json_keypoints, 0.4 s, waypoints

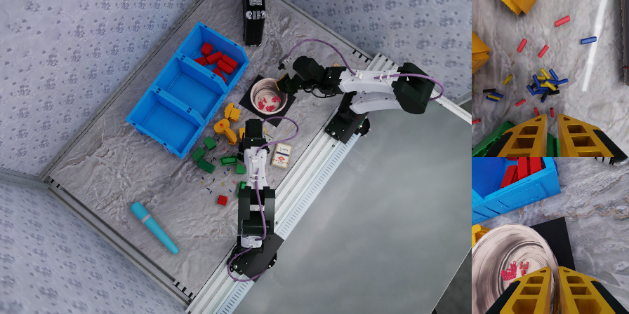R 274 -237 65, 67 19 -72, -6 -95 -30, 6. L 184 54 28, 2 -3 -100, -100 -8 -2, 10. Camera 87 285 1290, 11 -16 -98, -79 -61 1
{"right": {"points": [192.9, -259.4, 151.2, 274.4, -224.6, 69.2, 272.8, -249.6, 61.3]}, "left": {"points": [181.5, 58.1, 147.8, 169.2, 52.8, 27.7, 198.6, 55.1, 28.2]}}

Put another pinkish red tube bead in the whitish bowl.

{"right": {"points": [192.9, -259.5, 151.2, 274.2, -226.8, 68.5, 273.0, -247.4, 62.0]}, "left": {"points": [184.6, 56.2, 129.7, 168.2, 56.1, 10.0, 196.5, 59.9, 9.5]}}
